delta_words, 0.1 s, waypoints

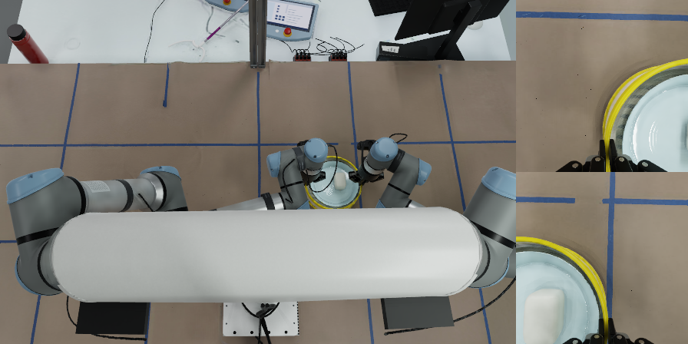R 398 1554 560, -1 100 1, 100 1 0, 8. L 186 1555 559, 0 100 0, 100 0 1, 8. Camera 1636, 0 93 36, 100 0 0

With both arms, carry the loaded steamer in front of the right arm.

R right 2 down 6 near 2 tipaway 0 close 8 L right 2 down 5 near 2 tipaway 0 close 8
